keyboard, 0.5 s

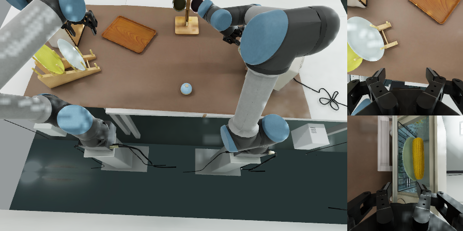R 387 731 728, 82 56 -12, 52 -81 -26, 50. L -377 585 616, 0 100 0, 100 0 10, 80. Camera 897, 2 93 37, 100 -2 0

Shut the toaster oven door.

R> d47 r31 s23 L> x1
